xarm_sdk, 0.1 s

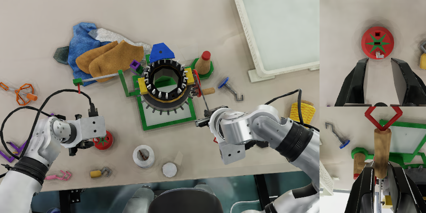R 259 -88 187, 33 10 -94, -30 95 0, 13. L 242 214 75, 5 -34 -94, -99 -14 0, 27. Camera 90 39 927, 26 -1 -96, -4 -100 0
right.set_servo_cartesian([259.2, -88.4, 186.9, -179.9, 20.5, -162.4])
right.set_gripper_position(141)
left.set_servo_cartesian([242.3, 214.4, 74.8, 180.0, -19.9, -82.0])
left.set_gripper_position(279)

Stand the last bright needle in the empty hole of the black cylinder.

right.set_servo_cartesian([257.6, -88.7, 185.2, -179.9, 19.8, -161.9])
right.set_gripper_position(0)
left.set_servo_cartesian([243.2, 211.3, 67.8, 180.0, -19.9, -80.9])
left.set_gripper_position(293)
